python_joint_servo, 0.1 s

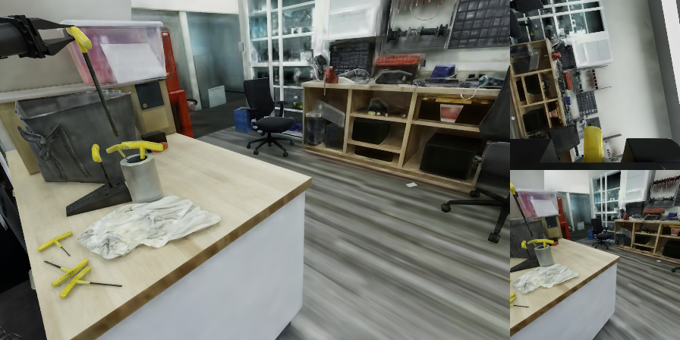R joints 9 114 122 1 11 -83, 594 16 508, 99 -4 16, -17 -15 97, 19. Camera 186 -645 442, 80 41 -44, 43 -90 -7
arm.servo_j([0.155, 1.983, 2.124, 0.026, 0.194, -1.449])
arm.gripper.move(0.019)

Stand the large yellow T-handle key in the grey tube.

arm.servo_j([0.153, 1.964, 2.081, 0.064, 0.060, -1.667])
arm.gripper.move(0.000)
